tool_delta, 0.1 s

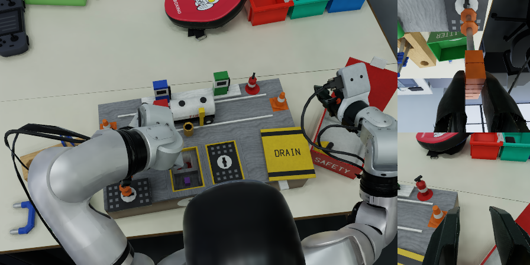R 266 659 461, -31 42 86, 94 0 34, 28. L -147 643 256, -45 88 -11, 19 -2 -98, 13. Camera 849, 0 88 47, 100 0 0

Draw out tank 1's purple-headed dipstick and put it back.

R500500500500500500501 L497497498502501498487
